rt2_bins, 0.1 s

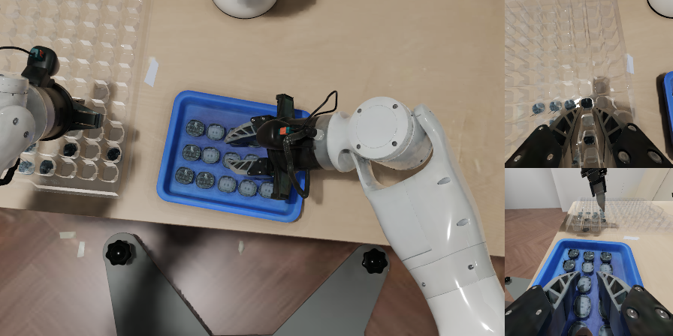R 470 38 42, 1 79 -61, 100 -1 0, 32. L 521 282 49, 32 -5 -95, -15 -99 1, 14. Camera 296 19 869, 18 -1 -98, 5 -100 2

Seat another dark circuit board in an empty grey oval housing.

0 128 131 127 128 128 128 161 128 128 127 128 128 128 209
